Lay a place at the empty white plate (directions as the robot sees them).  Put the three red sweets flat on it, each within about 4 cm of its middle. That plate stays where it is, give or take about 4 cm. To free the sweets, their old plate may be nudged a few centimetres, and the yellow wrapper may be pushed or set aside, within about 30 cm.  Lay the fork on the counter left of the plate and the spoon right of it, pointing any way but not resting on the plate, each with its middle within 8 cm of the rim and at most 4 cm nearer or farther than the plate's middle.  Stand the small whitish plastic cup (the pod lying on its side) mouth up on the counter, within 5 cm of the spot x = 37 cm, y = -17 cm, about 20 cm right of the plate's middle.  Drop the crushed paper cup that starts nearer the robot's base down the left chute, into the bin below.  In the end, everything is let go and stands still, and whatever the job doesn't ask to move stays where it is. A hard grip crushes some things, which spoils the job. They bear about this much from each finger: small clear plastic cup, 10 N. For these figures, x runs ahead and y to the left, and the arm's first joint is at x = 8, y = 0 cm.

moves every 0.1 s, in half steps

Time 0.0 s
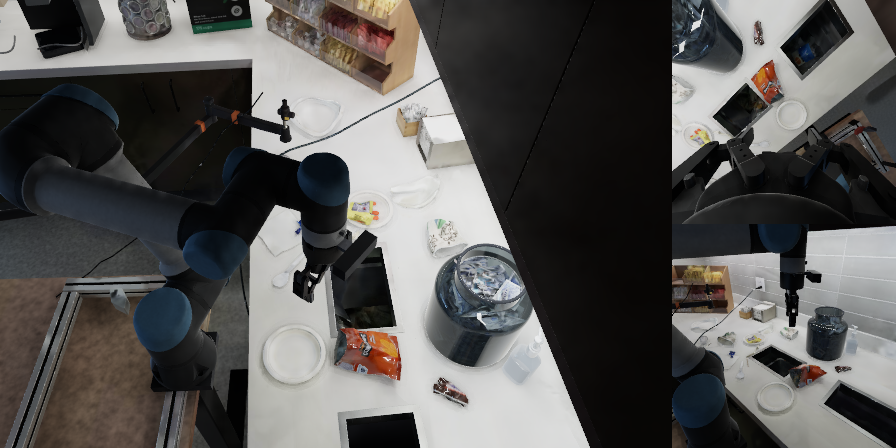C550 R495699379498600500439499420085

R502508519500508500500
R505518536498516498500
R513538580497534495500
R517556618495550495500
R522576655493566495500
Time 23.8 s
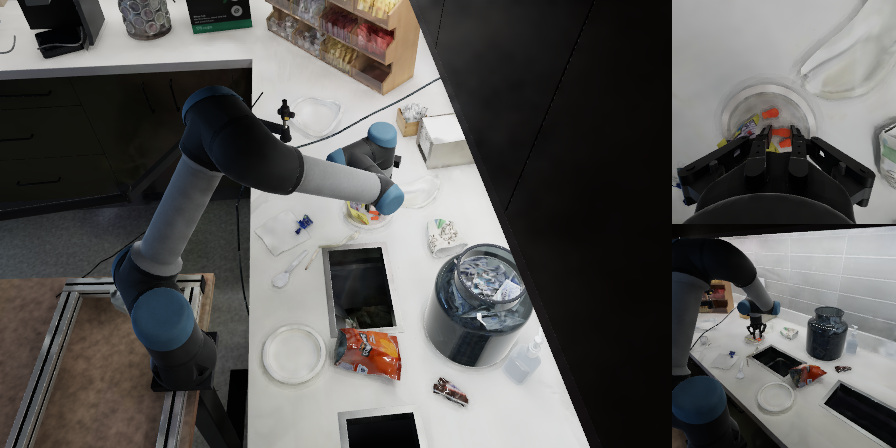C550 R531777494500600500594500467029

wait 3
R498476500
R498454500
R496420499
R494390499500502498490
R473392484500512498490
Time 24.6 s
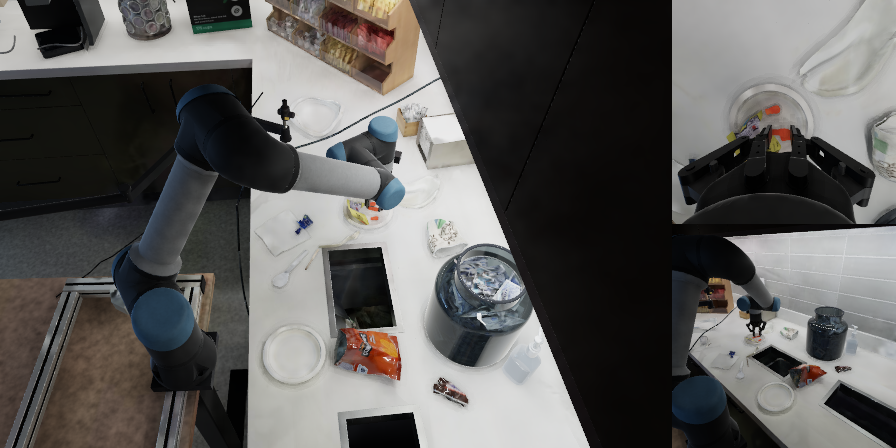C550 R530772494499600500594501467029

R449404471500520498490
R403428444500538498490
R363452422500552498490
R330468399500564498490
R309478385500572498490
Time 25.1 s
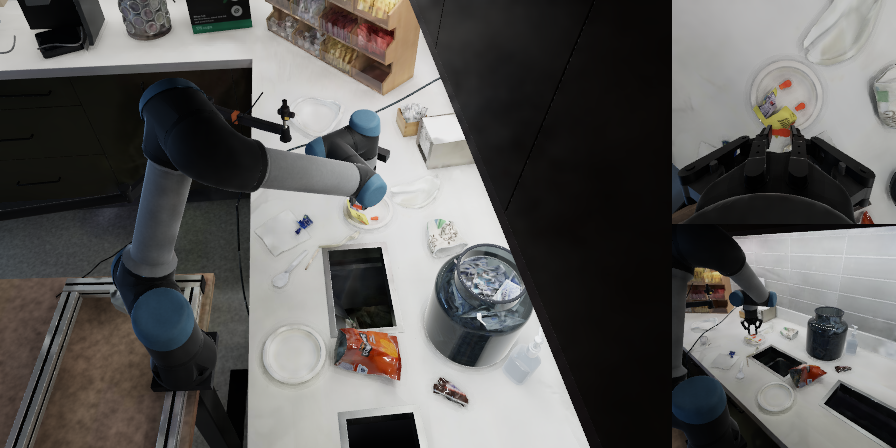C550 R516761485499600500585500448029

R309486362500576498490
R315490345500576498490
R342496318500574498490
R371500297500570498490
R409504278500564498490
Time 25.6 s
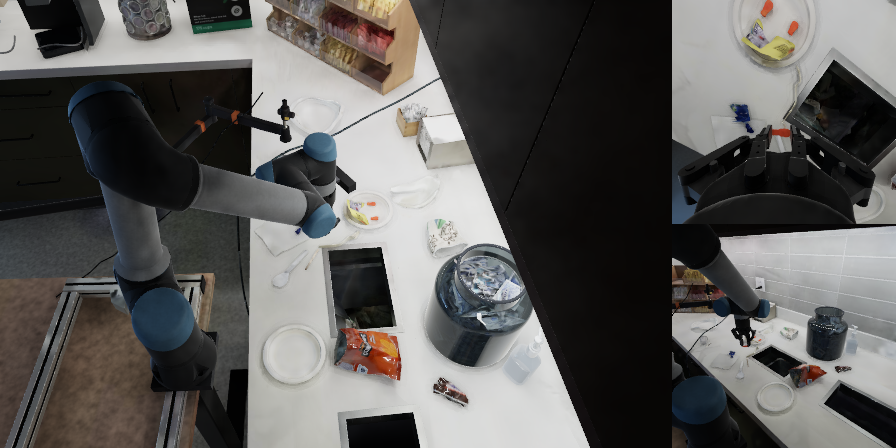C550 R490761460500600500559500419029

R438508267500560498490
R460512260500554498490
R471512256500552498490
R477514255500550498490
R480514253500550500490
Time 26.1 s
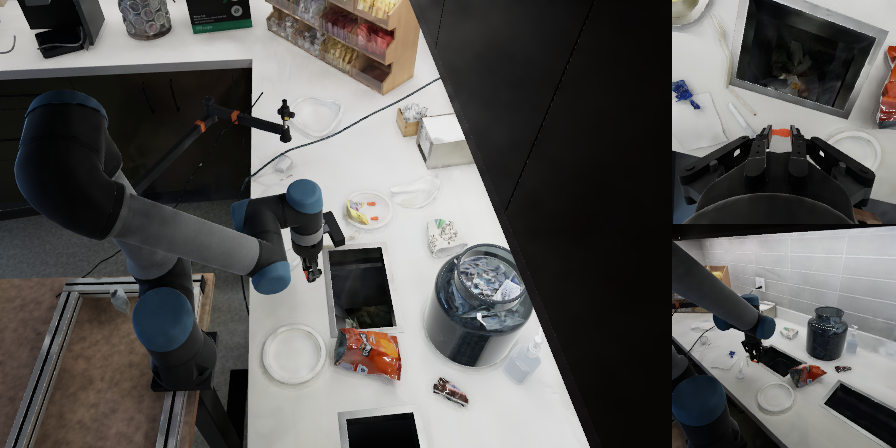C550 R484762423500600500534500406029

R481514256500550500490
R481514256500548500490
R484522283500542500490
R485528309500538498490
R486548363500528498490
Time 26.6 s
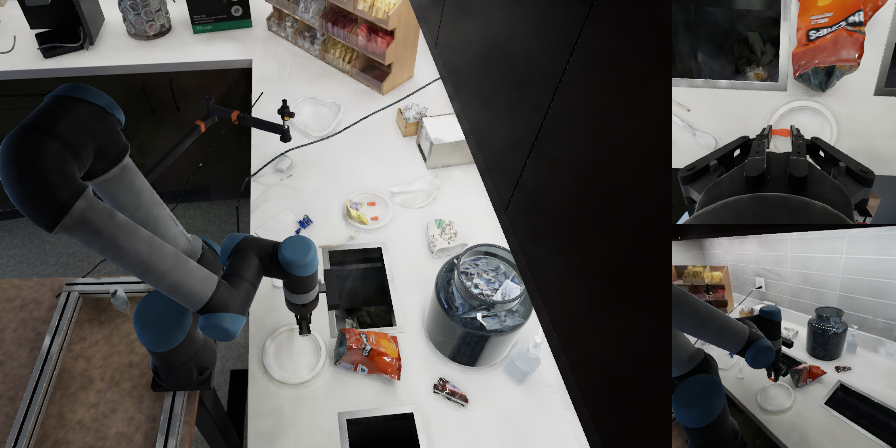C550 R483765391500600500512500401029

R492564409500518498490
R494568448500510500490
R497566473
R498548487
R499532496
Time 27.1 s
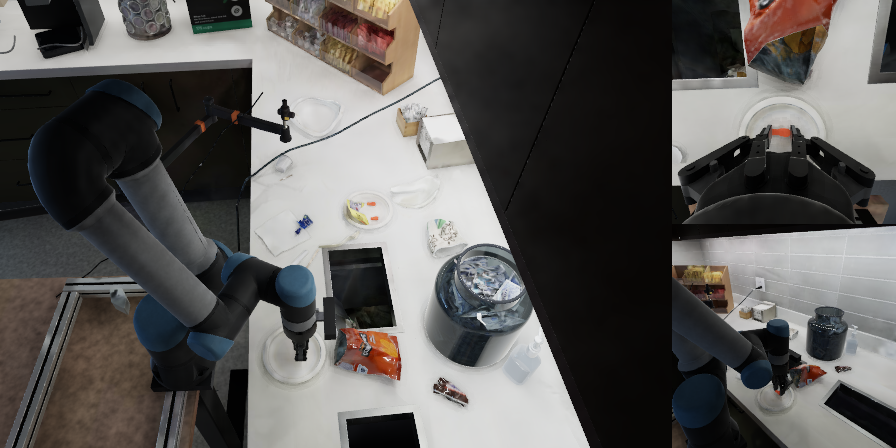C550 R482775380500600500505500400029

R498516498
R500508500
hold
hold
hold
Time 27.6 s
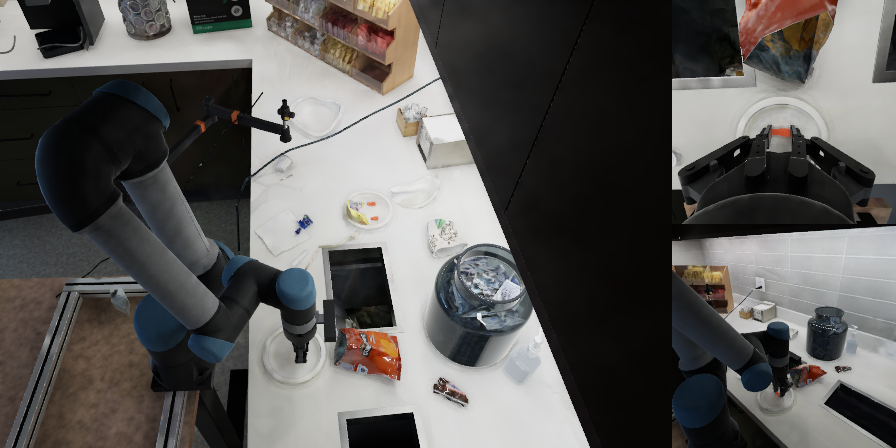C550 R482776380500600500504500400029

hold
hold
R500498500500500498514
R500498500500500498512
R500498500500500498512
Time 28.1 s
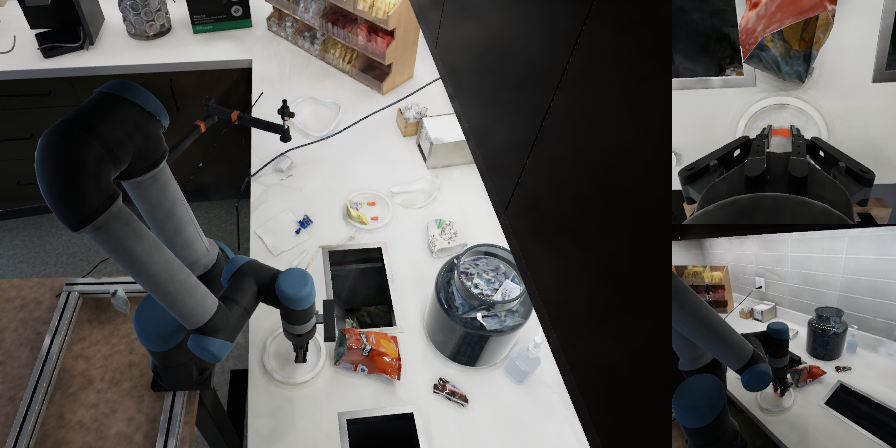C550 R481776380500600500504500400031

R500498500500500500512
R500478500500500500508
R500458500
R507436514500496500500
R515420527500490500500
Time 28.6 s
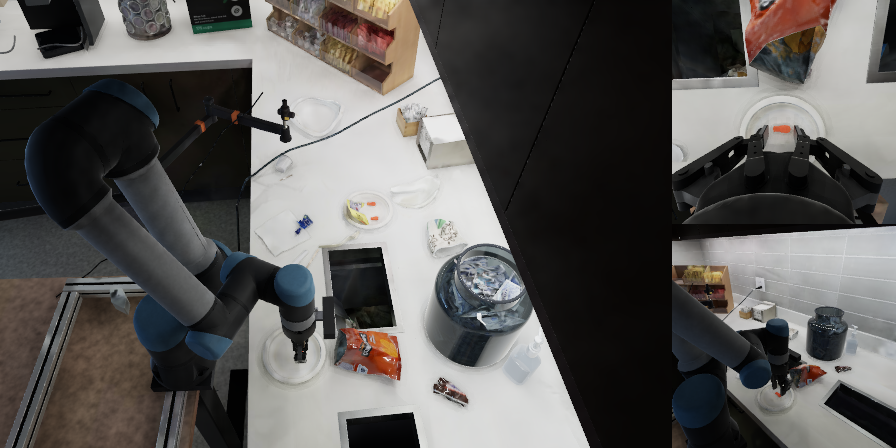C550 R481772381500600500505500400041

R531426567500476500500
R549436603500462500500
R567450646500448500500
R579460677500436500500
R589466699500430500500
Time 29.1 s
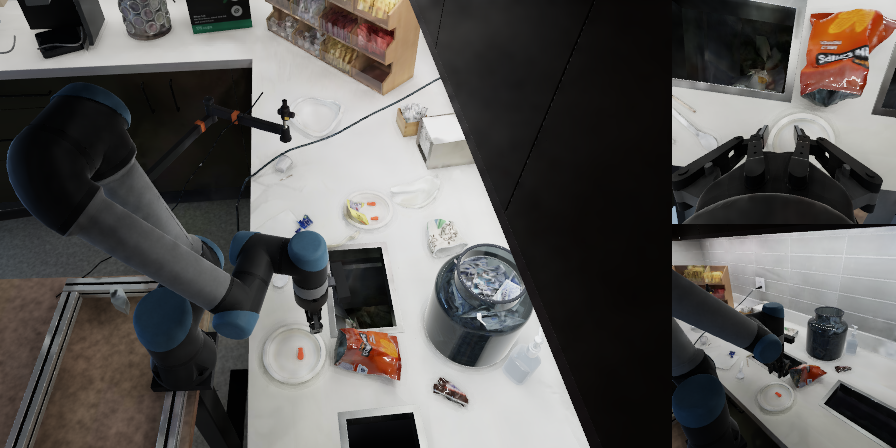C550 R489763396500600500525500403041

R592470712500426500500
R595472719500424500500
R596474723500422500500
R596474723500422500500
R596474725500422500500
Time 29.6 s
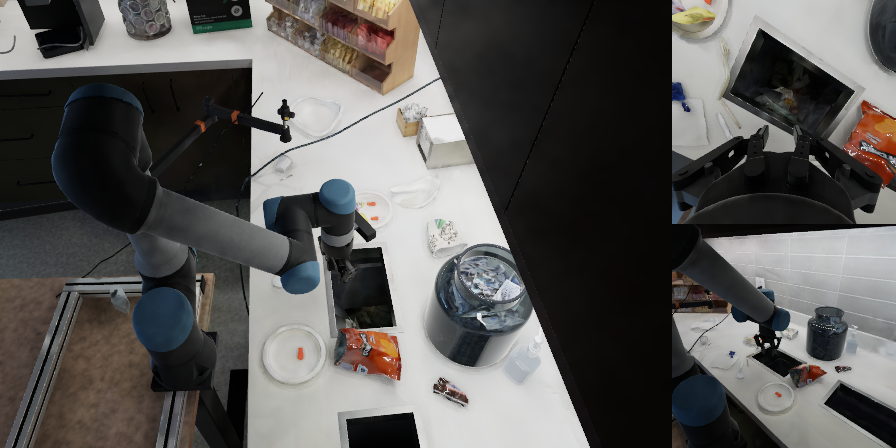C550 R504758428500600500561500420041

R596474725500422500500
R596476725500420502500
R592490726500420502500
R588506725498420502500
R574540711498426500500
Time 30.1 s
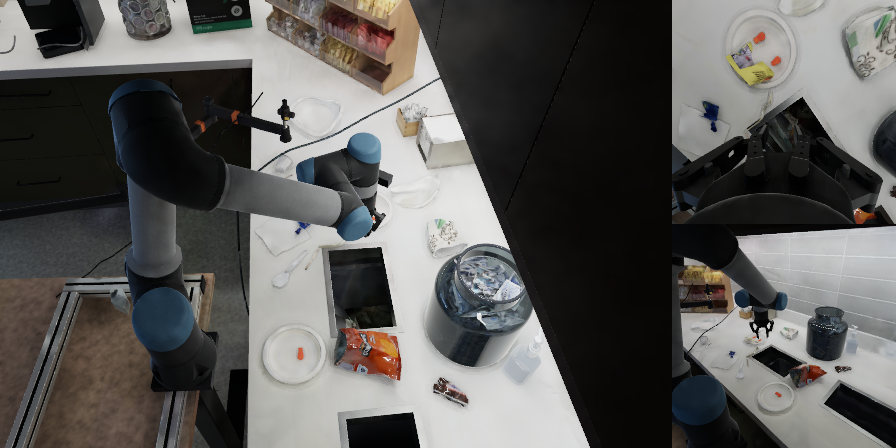C550 R518756461500600500587500451041

R563570698500430500500
R546582660500444500500
R532582625500456500500
R518562583500470500500
R510542551500482500500
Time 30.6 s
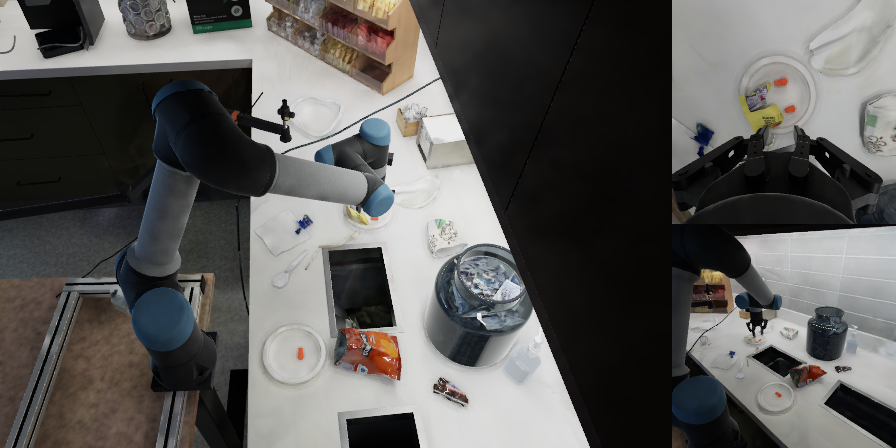C550 R525765482500600500597500476041

R504526529500490500500
R503514517
R500510510
R501506506
R501504504
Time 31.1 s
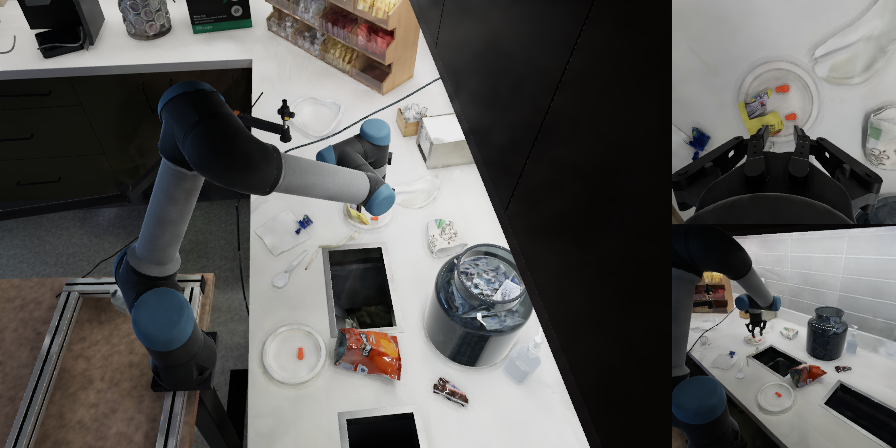C550 R526768486500600500598500480041

hold
hold
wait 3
R503504515506502499500
R506508532515502497500
R512516553525502495500
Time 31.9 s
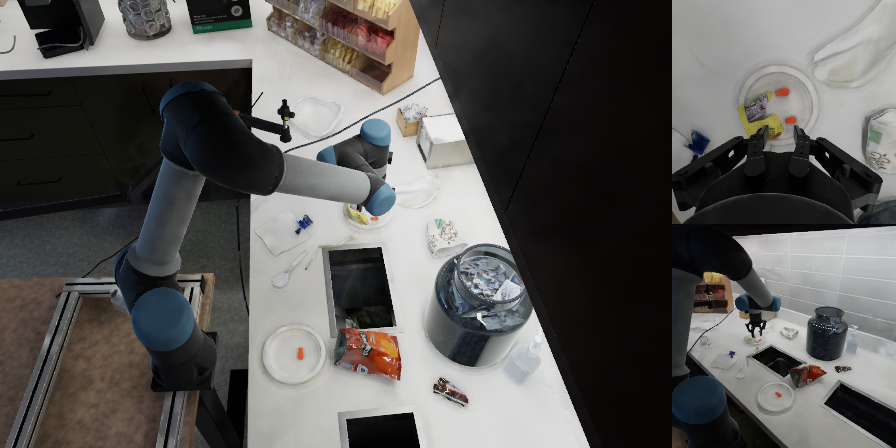C550 R526768488501600503598500480041

R515520568532502494500
R515524578536502493500
R516526583538502493500
R515532570534502494500
R511536557527502495500
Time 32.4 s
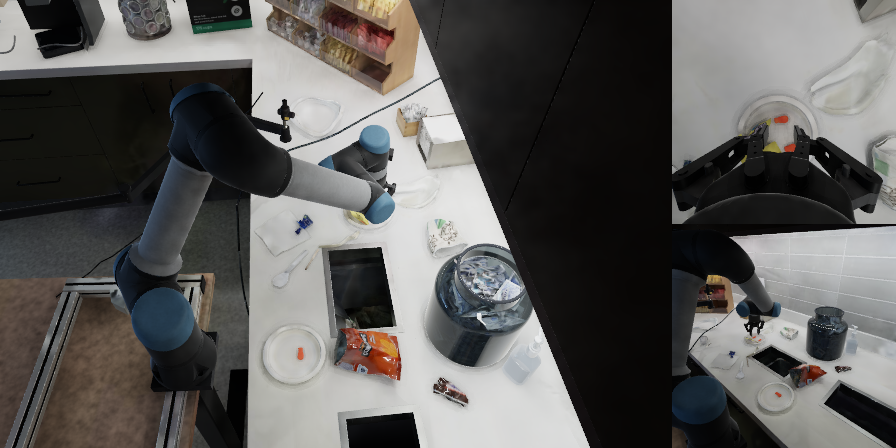C550 R529771499504598521598500479041

R507538538519500498500
R504538521511500498500
R502530509
R500522502
R498514498
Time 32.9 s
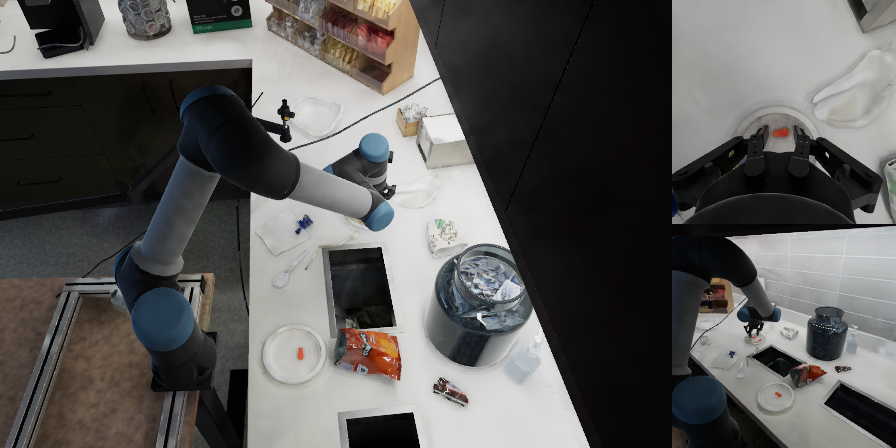C550 R529776503506596527598500480041

R498510498
R499506496
hold
hold
hold
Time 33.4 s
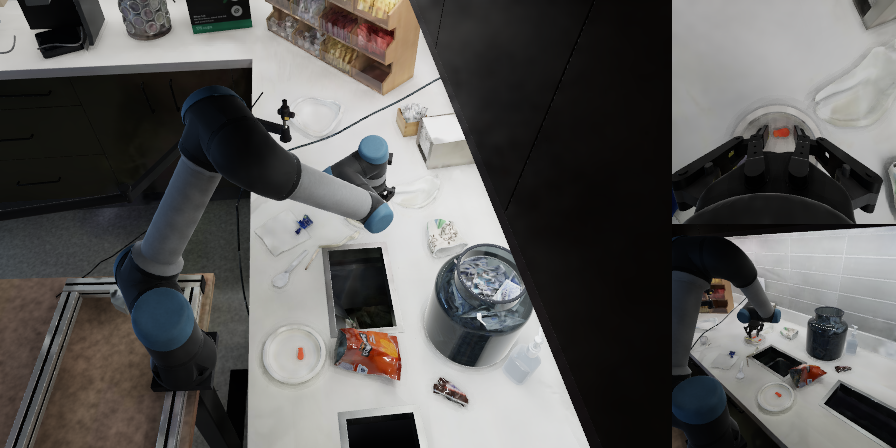C550 R529777503505596527598500479041

hold
hold
hold
hold
hold
R500496502
R502496502
R502496502
R502496502
R502496502
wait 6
R498500500500500500460
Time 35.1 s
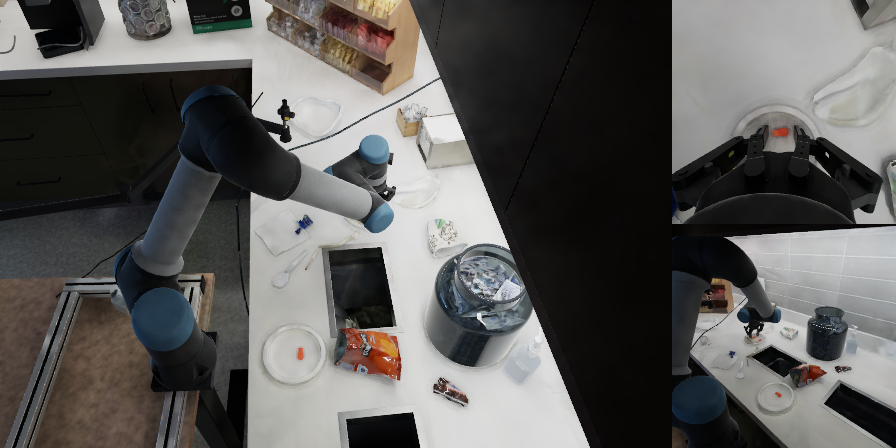C550 R529776503506596527598500479041

R498500500500500500460
R498500500500500500460
hold
R498502500500500500473
R498502500500500500475
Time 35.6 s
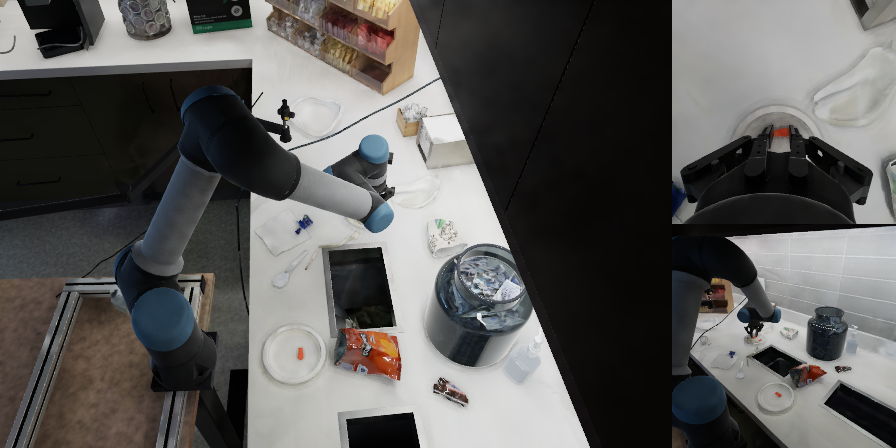C550 R529776503506596527598500479024

R500502500500500500476
R500502500500500500476
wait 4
R500482500
R500462500
R500424500
R500390500
R496372497
R493366495500504500490
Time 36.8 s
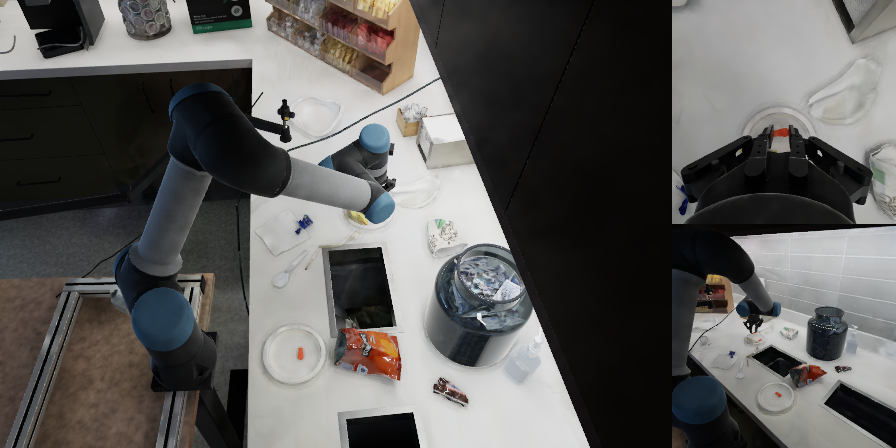C550 R529766503505596527598500479024

R470390476496510501490
R451414458491518502490
R412444428485530505490
R379468401478540506490
R351484377474548509490
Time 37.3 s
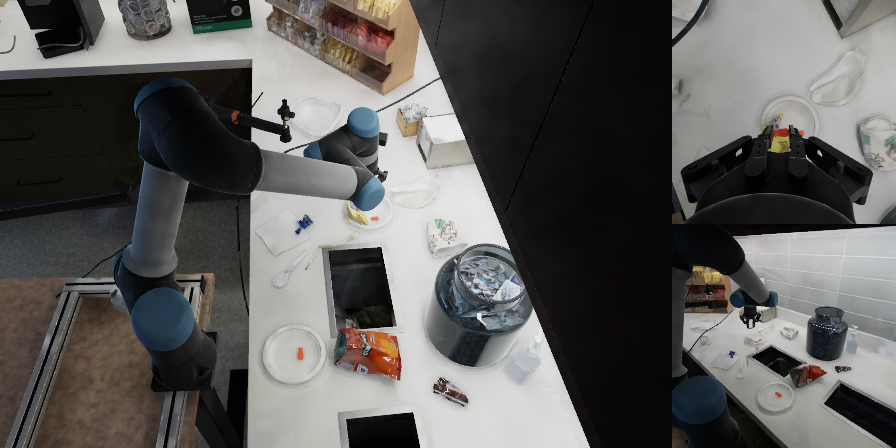C550 R520754495506598521595501468024

R332494363471552511490
R329500346471556513490
R331504336473556515490
R346508319477554514490
R363512306481554513490
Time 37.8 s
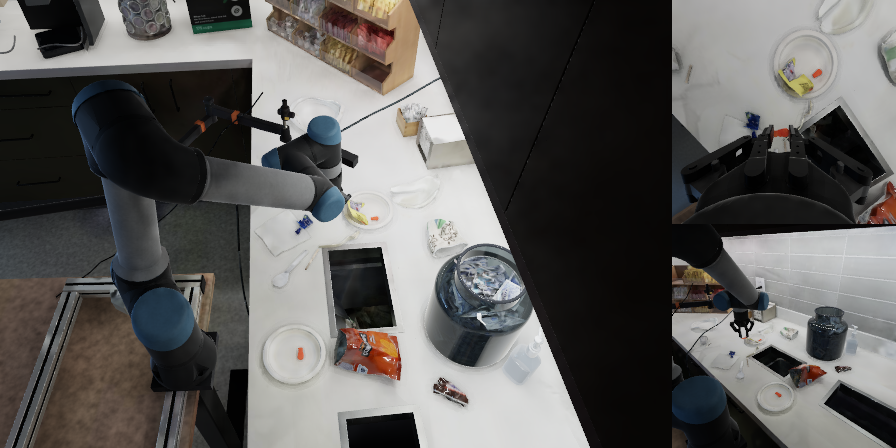C550 R497754475504600506584500445024

R391518291488550510490
R413522281491546506490
R435526273495542505490
R448528269497540504490
R457530267498538502490
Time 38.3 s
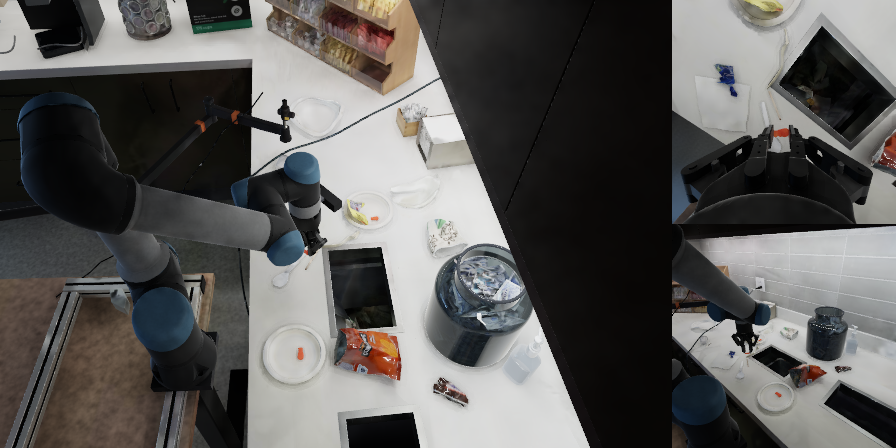C550 R483757439500600500567500425024

R458530267500538502490
R460530268500538500490
R460530268500538500490
R462530270500538500490
R464530273500536500490
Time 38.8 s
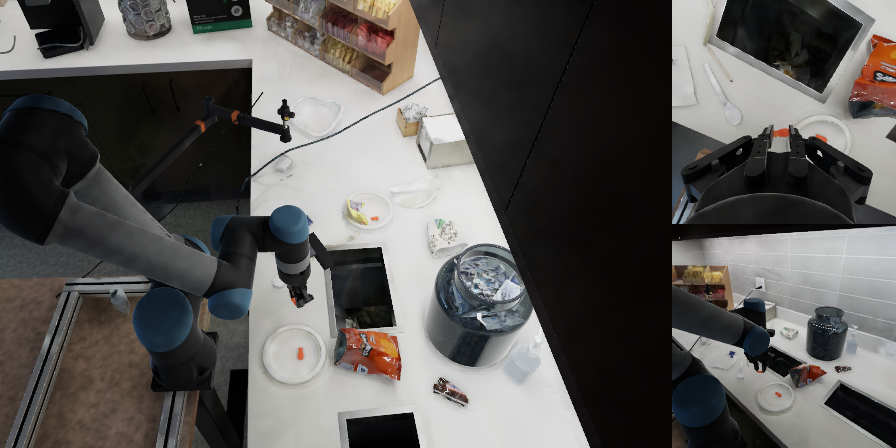C550 R478761404500600500551500414024

R468538302500532500490
R470544331500528500490
R477558381500520500490
R485572424500512500490
R490570457500508500490
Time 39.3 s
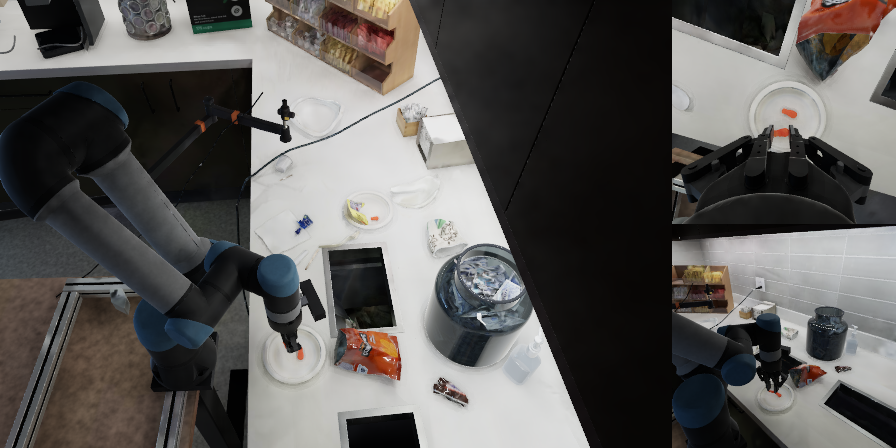C550 R474768381501600500539500408024

R494568476
R496550489
R497532493
R498518498
R498508498
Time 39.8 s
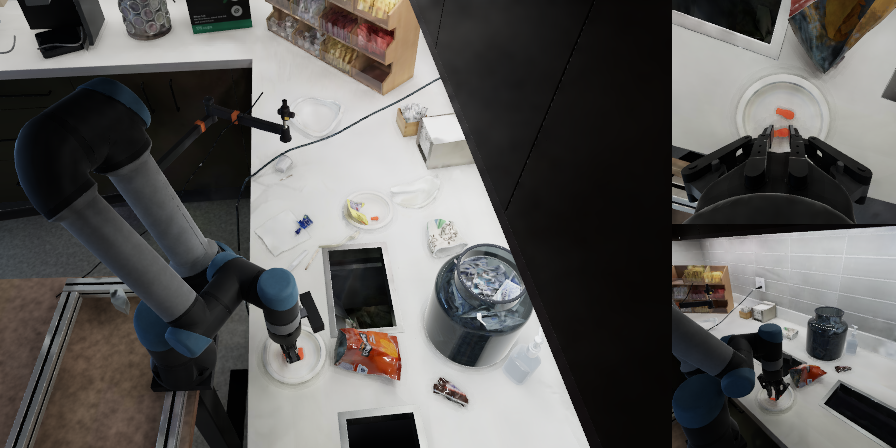C550 R473775379501600500538500408024

R500504498
hold
hold
hold
hold
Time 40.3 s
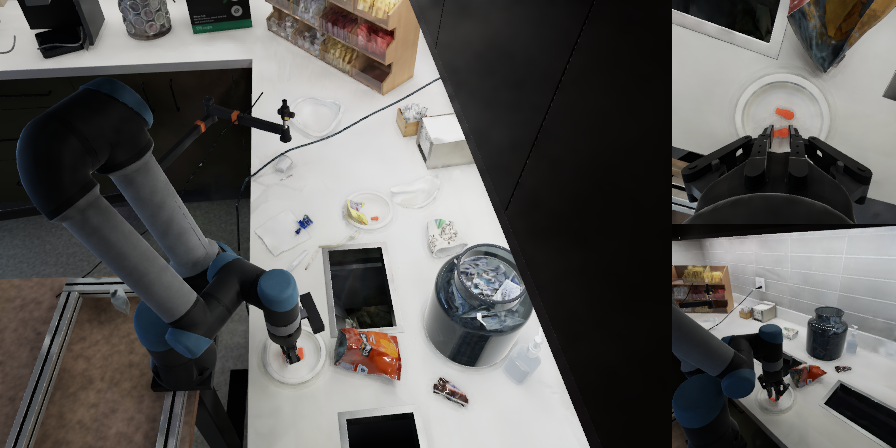C550 R473776379500600500538500407023

hold
hold
R500498500500500500514
R500498500500500500513
R500498500500500500513
R500498500500500500513
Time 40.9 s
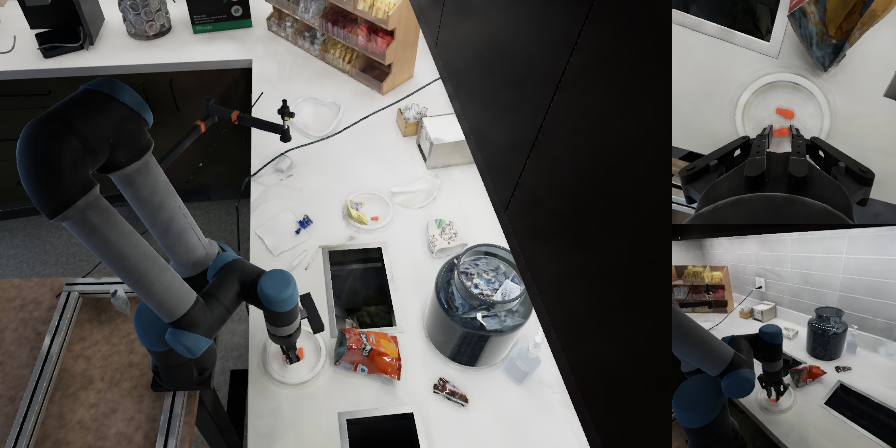C550 R473776379500600500538500407032

R502476500500498500509
R502456500
R511436516500494500500
R518422532500490500500
R542428574500476500500
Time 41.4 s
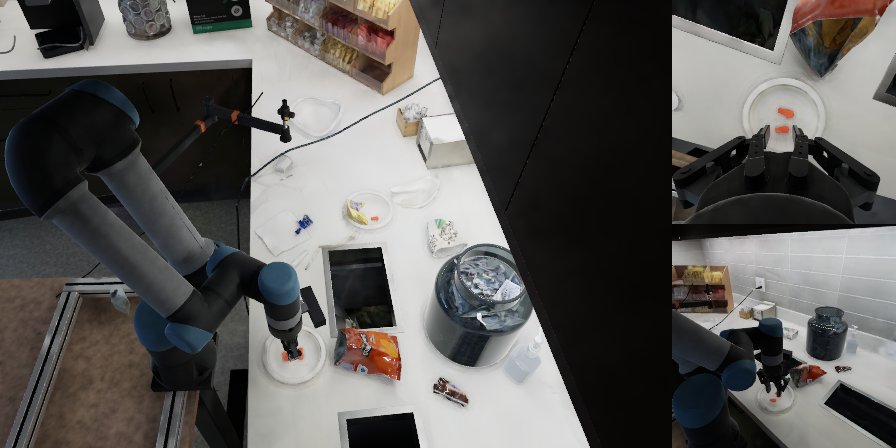C550 R474769380500600500540500408037

R562440610500464500500
R585454649500452500500
R601464679500442500500
R611472699500436500500
R617474713500432500500
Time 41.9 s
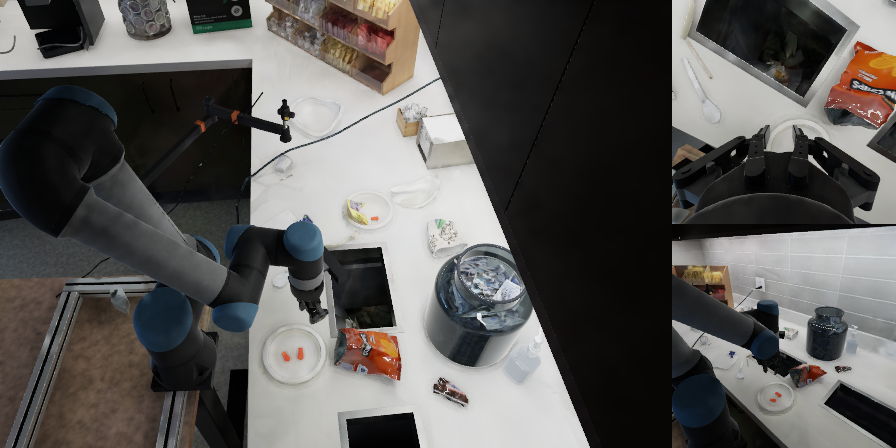C550 R487762401500600500561500421037

R620476719500430500500
R619478721500430500500
R619478723500430500500
R619478723500430500500
R619480723500430500500
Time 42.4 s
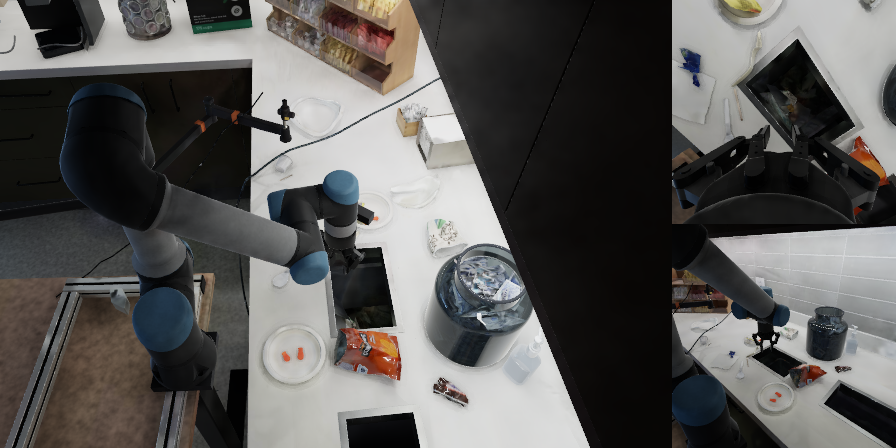C550 R506757433500600500585500448037

R619480721500430500500
R615492723500430500500
R613506722500430500500
R597540711500432500500
R581572700500436500500
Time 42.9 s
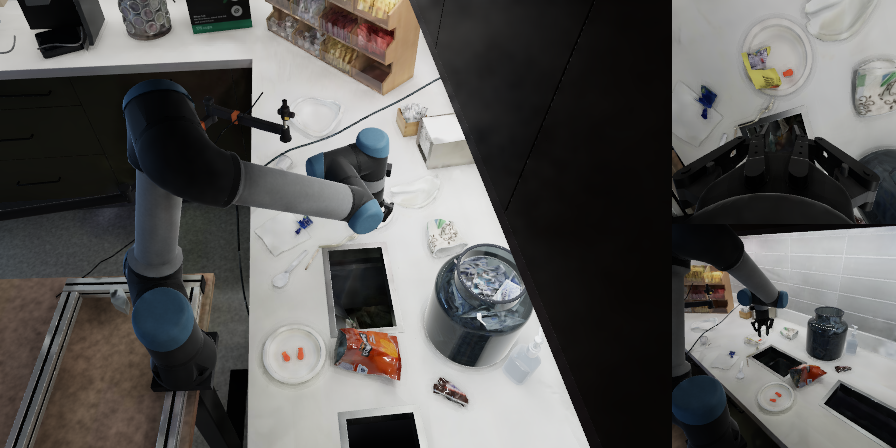C550 R523757466500600500598500481037

R557584662500448500500
R539586630500458500500
R522566586500472500500
R512544553500484500500
R504528529500490500500
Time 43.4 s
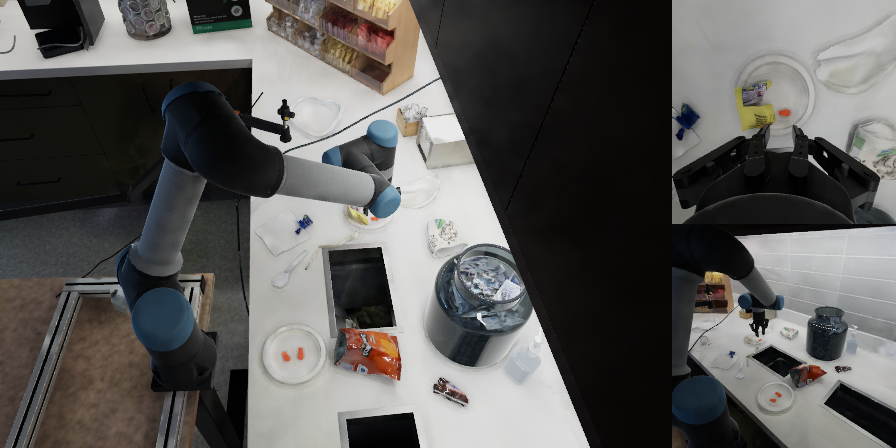C550 R530767483500600500600500501037

R501516516
R500510510
R499508506
R499506506
R499504504
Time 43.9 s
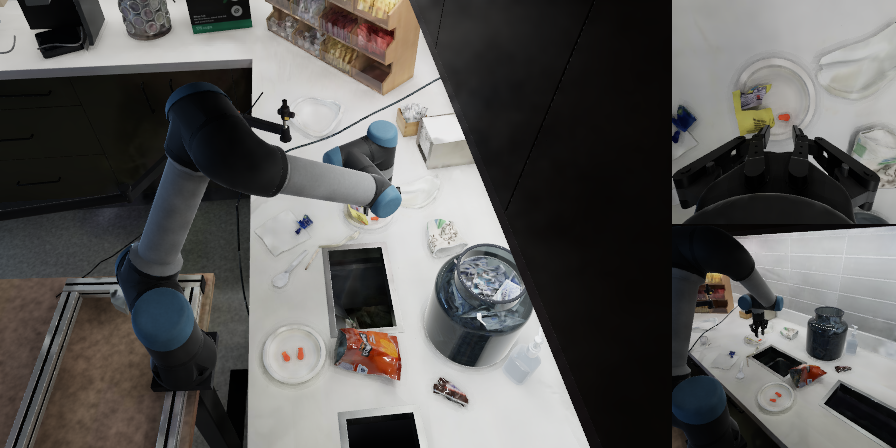C550 R530768485500600500600500503037

R500502502
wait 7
R502504502488502498500
R503510507477502493500
R504518511463502491500
R505526515453500489500
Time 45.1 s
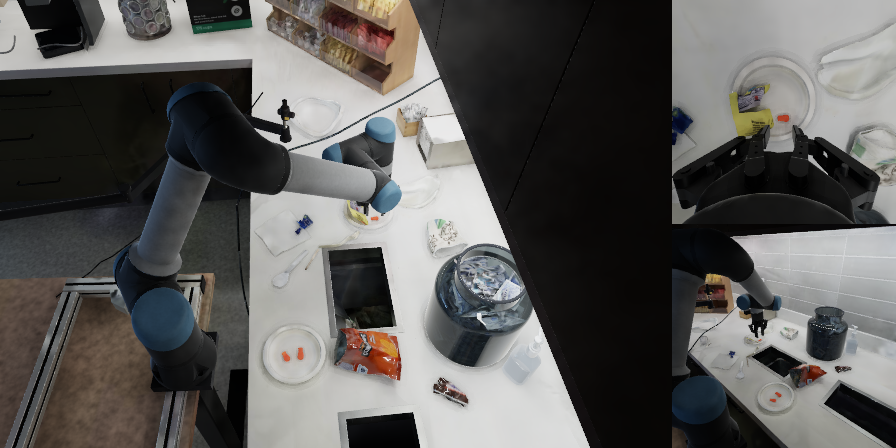C550 R530769485502600492600498502037

R505532515455500489500
R506538513459498490500
R504538511471498492500
R501538506481498494500
R499530504491500496500
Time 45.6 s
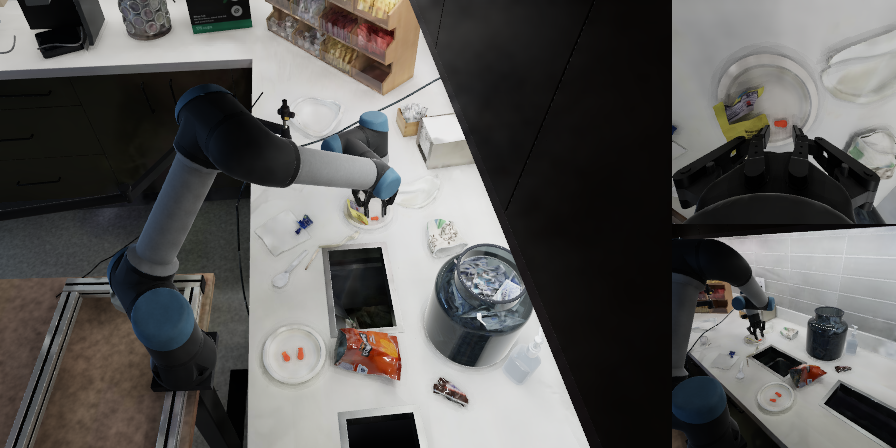C550 R531774487507596474600494503037

R500520502
R500514502
R500508502
R500506502
R498504500
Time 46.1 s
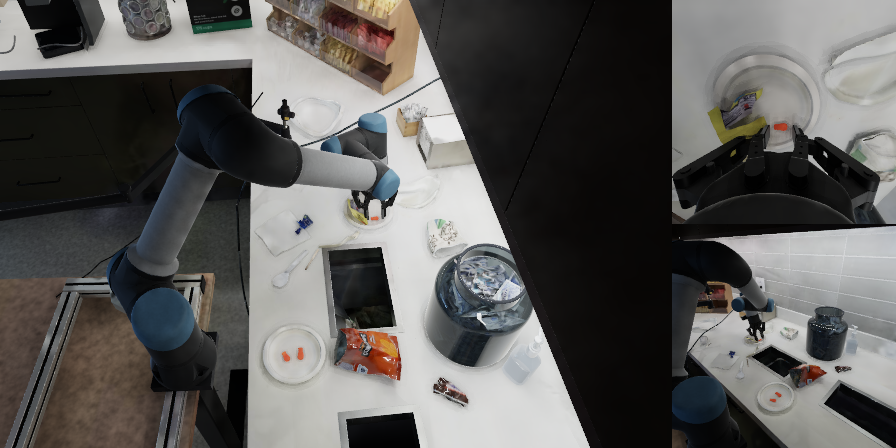C550 R531776487508596473600493503037

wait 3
R498504500498500502492
R498504502500500502492
R500504502500500502492
R499504504
R501504504
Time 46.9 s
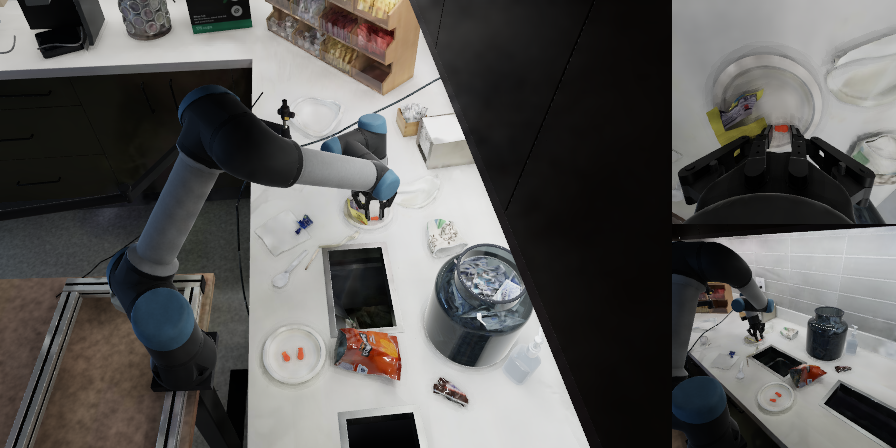C550 R531777487507596473600493503029

R501502504
hold
hold
hold
R500498502
R500496502
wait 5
R502496502
hold
R502496502
hold
hold
hold
hold
R500498500500500500472
R500500500500500500472
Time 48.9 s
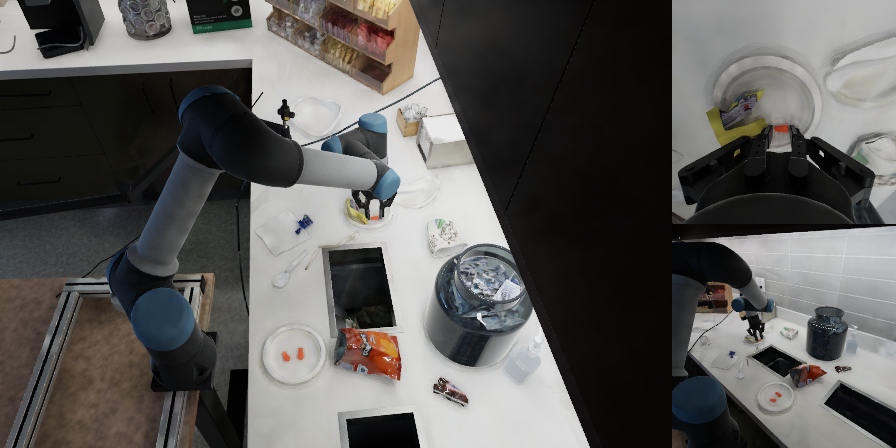C550 R531777488507596473600494503028

R500500500500500500472
hold
R500500500500500500478
R500500500500500500479
R500500500500500500479
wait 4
R500478500
R500458500
R500420500
